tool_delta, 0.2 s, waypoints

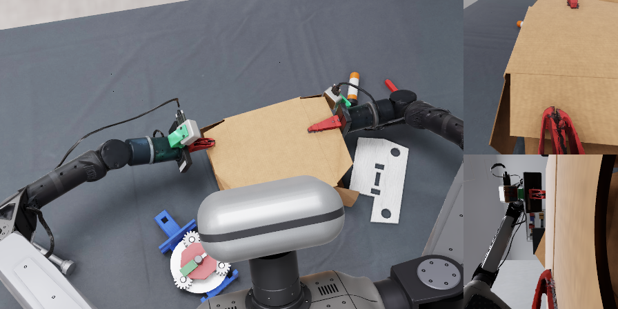R 190 1147 511, -97 0 -26, 0 100 0, 3. L -53 1143 479, 87 39 29, 31 1 -95, 0. Camera 1287, 0 93 37, 100 0 0

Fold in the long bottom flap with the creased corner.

R500501498499501501497 L475506531498500498500
